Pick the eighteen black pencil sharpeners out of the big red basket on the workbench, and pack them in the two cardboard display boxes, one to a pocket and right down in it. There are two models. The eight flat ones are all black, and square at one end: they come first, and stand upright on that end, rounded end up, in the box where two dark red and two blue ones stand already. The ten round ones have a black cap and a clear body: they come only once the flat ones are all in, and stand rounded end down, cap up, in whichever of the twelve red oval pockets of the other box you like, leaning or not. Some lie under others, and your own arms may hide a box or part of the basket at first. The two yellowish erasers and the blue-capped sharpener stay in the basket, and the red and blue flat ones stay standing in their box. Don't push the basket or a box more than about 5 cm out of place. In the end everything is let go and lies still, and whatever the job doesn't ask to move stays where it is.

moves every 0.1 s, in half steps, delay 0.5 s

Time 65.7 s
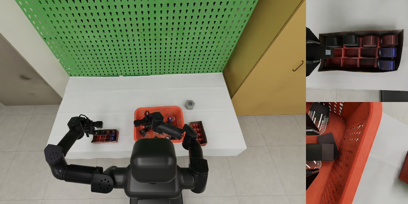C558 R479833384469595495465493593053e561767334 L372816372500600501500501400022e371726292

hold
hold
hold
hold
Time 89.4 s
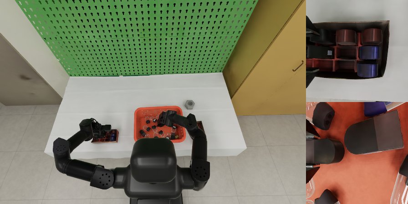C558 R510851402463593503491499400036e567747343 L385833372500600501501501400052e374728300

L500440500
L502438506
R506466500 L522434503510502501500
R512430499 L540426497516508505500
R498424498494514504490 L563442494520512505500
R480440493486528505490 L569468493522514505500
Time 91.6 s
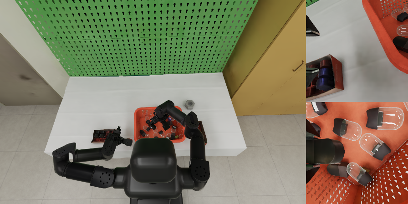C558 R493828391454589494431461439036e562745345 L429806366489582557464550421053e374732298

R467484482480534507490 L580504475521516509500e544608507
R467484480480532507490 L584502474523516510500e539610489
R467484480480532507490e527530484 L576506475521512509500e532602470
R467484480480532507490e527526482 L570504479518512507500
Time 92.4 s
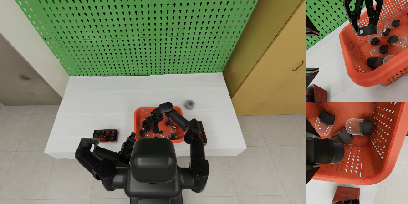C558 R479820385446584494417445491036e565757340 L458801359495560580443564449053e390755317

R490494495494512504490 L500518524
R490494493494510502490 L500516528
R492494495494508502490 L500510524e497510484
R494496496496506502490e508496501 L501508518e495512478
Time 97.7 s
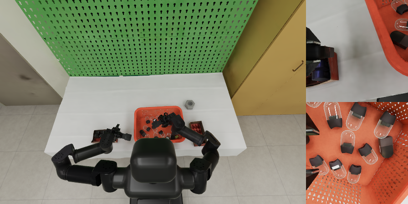C558 R517821394474593527461465585053e594768321 L425808367492593536475533409022e372737292

R545530511495524490500 L435500512480484493490
R534524508496516494500 L453500511486488495490
R520524507498510496500 L471510508492494497490
R512528505500506498500 L486520505494496498490
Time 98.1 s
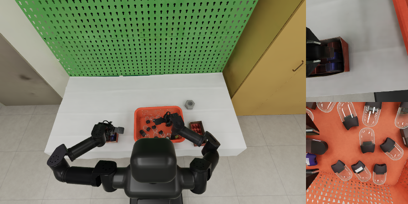C558 R528825397486595529478469592053e594769320 L412809369494598519487518402022e371733290

R508530503498504498500 L488524501494496498490
R508526501498504498500 L490522499
R506520502 L492516499498498498490
R506520500498502498500 L494514500
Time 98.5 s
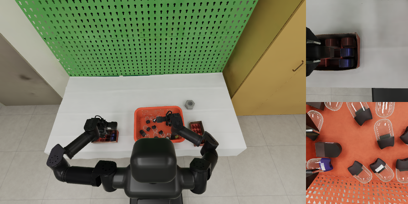C558 R536829399496596528491471595053e592770321 L401810371498600506497506400022e371733291

R506518500 L492514501496498500490
R504518500498502500500 L492514499
R504518498500504500500 L494514500496498500490
R502512498 L496508500
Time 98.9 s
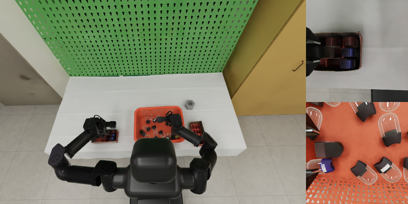C558 R538834401497596529493471596053e591771321 L398814371499600503499503400022e372734292

R502506498
hold
hold
hold
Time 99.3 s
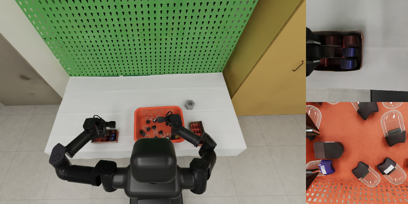C558 R539837401498596528495472596053e590772320 L397817372499600501501501400022e372735293

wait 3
R500506502 L500506498
R500512504 L502510498500500498490
R498514502 L502516498
R498514502 L500516500
R498514502 L500516500
R498514502 L500516500
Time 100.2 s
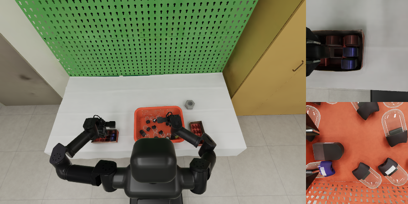C558 R539838401499596528496472596053e589773320 L397817371499600500501500400022e372735294

R498516502 L500516500
R498516504 L500516500
R498514502498498500500 L500516502
R498514502 L500516502
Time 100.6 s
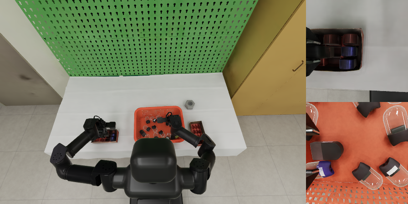C558 R539840402499596528496471596053e588773320 L397820371500600500501500400022e373736294

R498514504 L500514502
R498514504 L500514502
R498514502 L500516502
R498514502 L500516502
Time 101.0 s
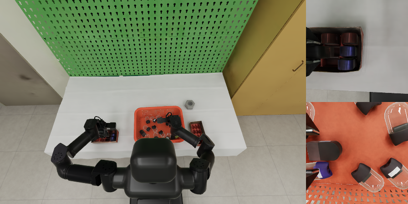C558 R539843403499596528496472596053e587774320 L397823371500600500501500400022e373737295

R498516502 L500516502
R498516502 L500516502
R498514502 L500510500
R498514502
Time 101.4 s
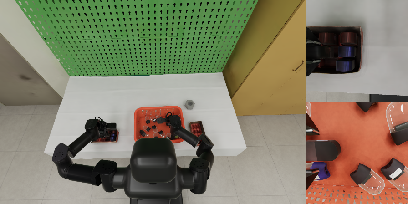C558 R539846403499596528495472596053e586775320 L397826371501600500501500400022e373738295

R498508502
R498504500
hold
hold
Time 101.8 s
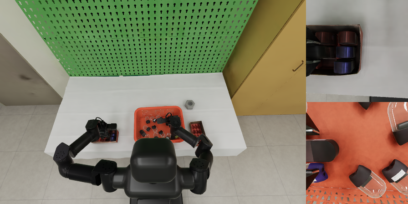C558 R539849404499596528495472596053e584775321 L397828372501600500501500400022e374739296

hold
L496504502502500506490
L494510504503502510490
L500514500502502506490
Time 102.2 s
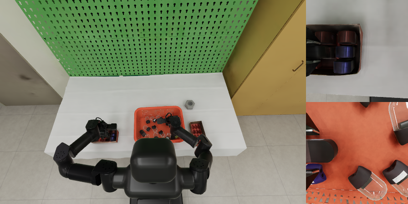C558 R539850404499596528495472596053e583776321 L397829372500600500501500400022e374739296

L504514498
L502514500
L500500500
L500500500
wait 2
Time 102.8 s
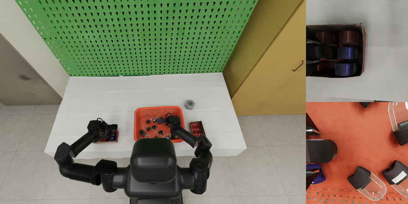C558 R539850404499596528495472596053e583776321 L396830372496600502500502400022e374740297

hold
L500492500
L500484500
L500486502
L500492504
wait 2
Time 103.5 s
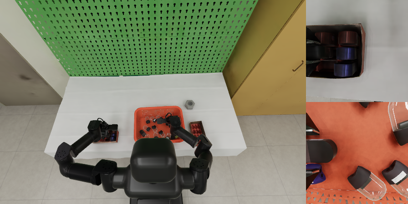C558 R538850404499596528495472596053e583776321 L396831372496600502500502400022e374740297

hold
hold
hold
hold
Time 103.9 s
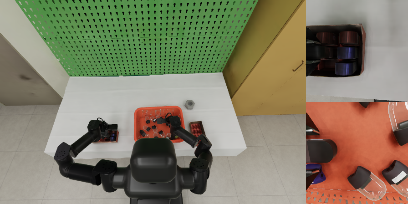C558 R538850404499596528495472596053e583776321 L396829372496600502500502400022e374740297

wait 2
L502504498501500492490
L506506496499500486490
L498512498499500492490
L496514500
L500518500
L500518498
L500512498
L500506498
L500504500
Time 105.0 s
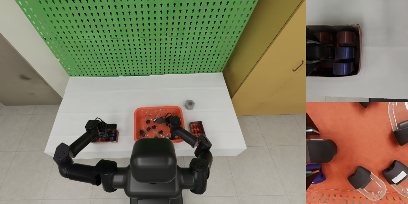C558 R538850404499596528495472596053e583776321 L397830372502600501500501400022e374739296

L500504500
L500504498
L500504498
hold
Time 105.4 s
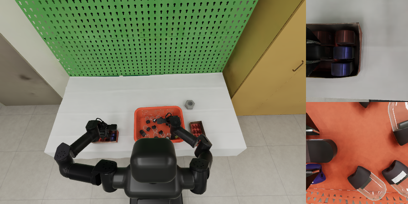C558 R538850404499596528495472596053e583776321 L397832372502600501500501400022e374740297

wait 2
R500500500500500500460 L500500500500500500533
R500500500500500500460 L500500500500500500533
R500502496500498500460 L500500500500500500528
R500504496500498500463 L500500500500500500510
R500504496498500500463
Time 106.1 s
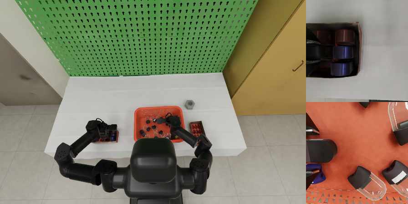C558 R538850404499596528495472596053e583776321 L397832372502600501500501400022e374740297

R500502496498500500463
R500502496
R500502496
R500502496 L500470500
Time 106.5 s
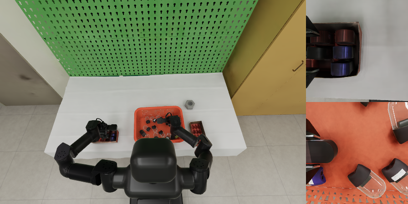C558 R538850405498596528495472596038e584775321 L397832372502600501500501400052e374740297

R500502496 L500440500
R500502496 L500438506
R497466490 L520434507498492496500
R493428485500502502490 L540422505491486491500
R471422490509506511490 L555434514491486489500
R451438487511510519490 L561458516491486489500
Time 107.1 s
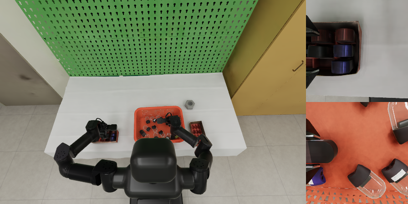C558 R538850405498596528495472596038e584775321 L397829371502600500500500400053e374739296

R459468485507508517490 L547480509493490491500
R457474485507510517490 L549480511493488491500
R445472482509514521490 L560476508487482489500
R431470477510514527490 L571472513487482487500
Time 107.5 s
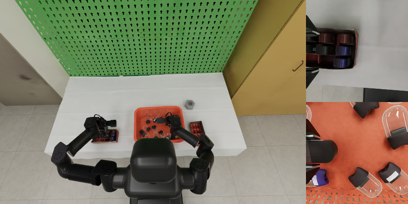C558 R537843401497596527497473596038e586775320 L402816372505600496507496400053e373737296

R433472475508514527490 L569472513487482487500
R436472474508514525490 L569472513487482487500
R433470475508514525490 L569472513487480487500
R435470476508516527490 L569470513487480487500
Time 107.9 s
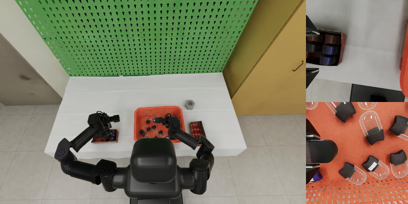C558 R528836398488594532507469595038e586777317 L412812373512599489517487402053e376739303

R435470476508516527490 L569470511487482487500
R436472474508516525490 L569472511487482487500
R436472474508514525490 L569472511485480487500
R438472474508514527490 L569472513485480487500e535494544
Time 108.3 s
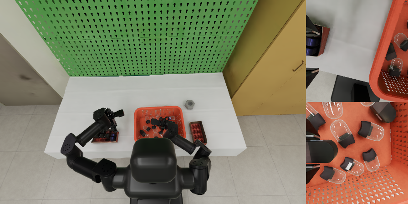C558 R515831392476589539522466591038e581784311 L425807375522596482529475407053e381742312

R439472476508516527490 L569472513487482487500e535490542
R440472474508516525490 L565470514489482489500
R438472474506516524490 L569472513487480489500
R440472474506516526490 L568494505489484489500
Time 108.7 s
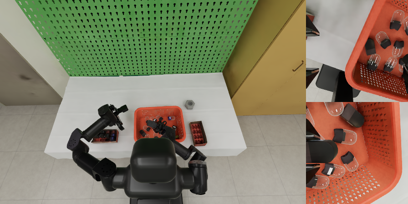C558 R502826387466582547538466586038e572791303 L438802376534591476539463416053e388744320

R445476476507514522490e461510451 L560512496493490491500
R465486484505510516490e484504475 L534510498496492496500
R473484488505508512490 L520512499
R474482492505508510490 L517520493
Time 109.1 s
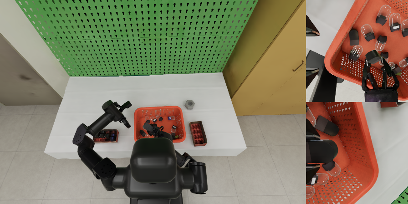C558 R489821381458572555552469580038e562796292 L452797378545585472547451426053e394744328

R474484492503506510490 L519524489
R480488495503506510490e498500494 L515520491
R484488495503504508490 L513516491
R490490497504504504490 L509512493
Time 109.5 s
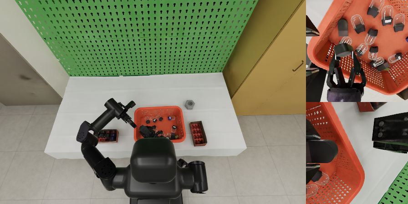C558 R479817376453563561562474574038e554798283 L462799378551581472550446432053e399744332

R490490499504504504490 L508510495e498488504
R488488499502504506490 L508510495e498484504
R488488499502504506490 L500508500
R492490501504504504490 L502506498
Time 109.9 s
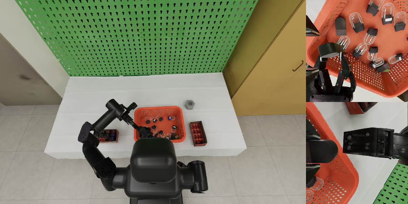C558 R474815374451559564567478571038e552799279 L465804376551581472550446432053e400746332

R498490504 L504504498
R502494504e509500511 Le500490502
R502494504e509500513 Le498490502
R505494508 L496498502
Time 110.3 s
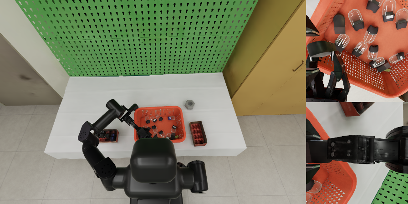C558 R471815373451557566569480569038e552799278 L467806375551581471550445433053e400746332

R504494506 L496498502
R502496504
R502496504
R502498502
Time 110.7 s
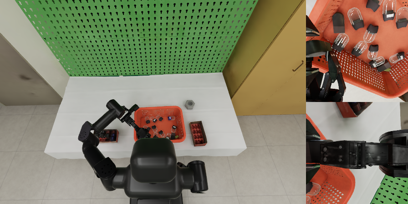C558 R470814372450556566570480569038e552799279 L468807375551581471549445433053e400746332

hold
hold
hold
hold
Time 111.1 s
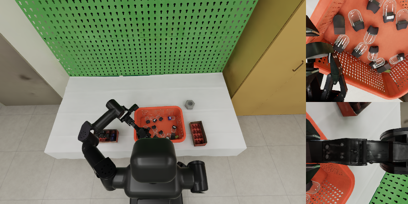C558 R471814373451555567570480568038e553799279 L467807375551581472550445433053e400745332

L500500500496494502500
L500500500490486505500
L498504502487480507500
L498504504487476509500
L491502507485474511500
L489502509485476511500
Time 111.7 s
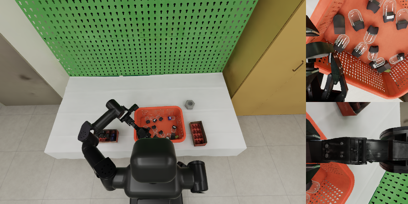C558 R471813373451555567570480568038e553799279 L467807375551581471550445433053e400745332

L491502507493486508500
L494502506
hold
hold
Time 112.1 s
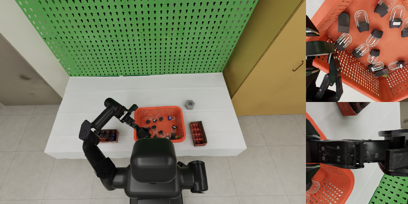C558 R471813373451555567570480568038e553799279 L468807374551581471561442447053e402743334

hold
L498502502500500500460
L500502502500500500460
L500502500500500500460
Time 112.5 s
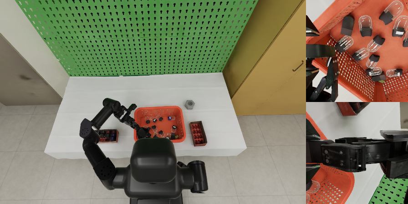C558 R471813373451555567570480568038e553799279 L467807375551581471567442455053e403740336

L500502500500500500476e498488502
L500502500500500500478e498488502
L498500500500500500478
L500500500500500500478
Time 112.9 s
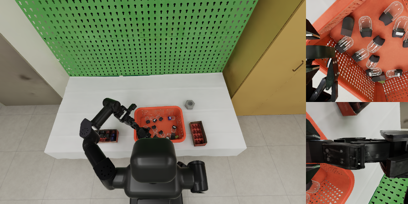C558 R471813373451555567570480568038e553799279 L467807375551581471568442455033e403740336

hold
hold
R498500500500500500517
R498500500500500500517
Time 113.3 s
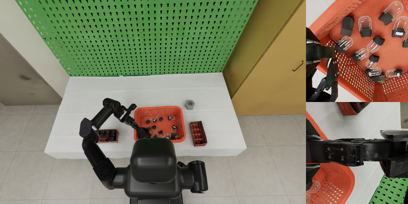C558 R471813373451555567570479568038e553799279 L467808375551581471568442455022e403739336

R500500500500500500515
R500500500500500500505
hold
hold
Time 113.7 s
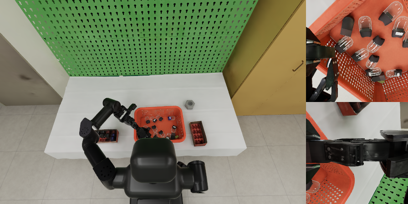C558 R471813373451555567570479568038e553799279 L467808375551581471568442455022e403739336

hold
R513490487500498498500
R524478472
R538476468498488494500 L482486503502502500490
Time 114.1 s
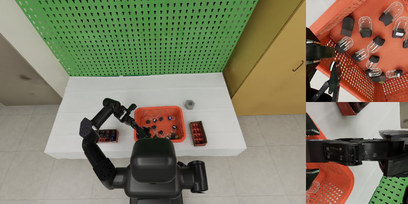C558 R471813373451555567570480568053e553799279 L467808375551581471568442455022e403739336

R546482467497480490500e578494537 L464472506502506502490e484456497
R553492492499474486500 L448474504506510504490e477448490
R548502507501468482500 L438484504511514509490
R551510517501468480500 L436492496512516507490
R549508517499466482500 L438496492512518507490
R547512515499466482500 L437500490510518507490e468462474
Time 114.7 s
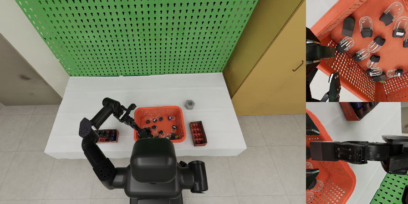C558 R476810368448558563565479573053e560798281 L465806375551581471567441454022e402737335

R549512517499468480500 L437500490510518507490e470460472
R549514515499468480500 L430500491511516509490
R549512517499468480500 L437498490511516509490
R551516515499468480500 L437500490510518507490
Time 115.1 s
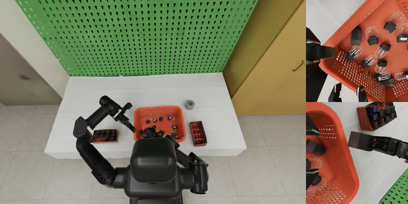C558 R485811367442565549544474586053e577793293 L453804375544585471564448443022e396730332

R549514515499468480500 L439500490510518507490
R551516515497468480500 L437500490510516507490
R549516515497468480500 L439500490510516507490
R551516517499468480500 L437500490512516507490
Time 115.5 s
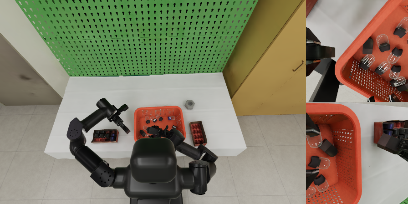C558 R493814369440573534518472594053e592783304 L440804373537589473558455432022e390724326

R549514515499468482500 L439502490512516507490
R549514517499468482500 L439502490510516507490
R549514515497468480500 L439504488510518507490
R549514515497468480500 L439504490510516507490
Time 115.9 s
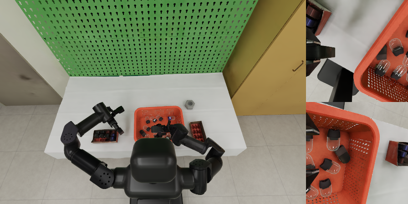C558 R502817370444581518491473596053e600772311 L428804371529592475550463422022e384722319

R549514517499468482500 L439506488510516505490
R549516517499468482500 L439506490510516505490
R547514515497468482500 L439506488510516507490
R545514515497468482500 L439506490510516507490
